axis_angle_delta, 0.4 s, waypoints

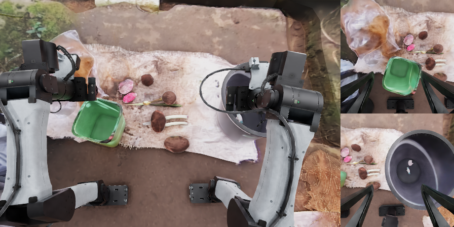R 268 -266 315, 46 -2 -89, -2 -100 1, 98. L 316 242 281, 42 -1 -91, 2 -100 1, 98. Camera 22 -28 850, 35 -3 -94, -2 -100 2

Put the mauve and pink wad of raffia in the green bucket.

left position: 10.0 -6.4 -13.4; rotation: -0.01 0.99 0.16 21.5
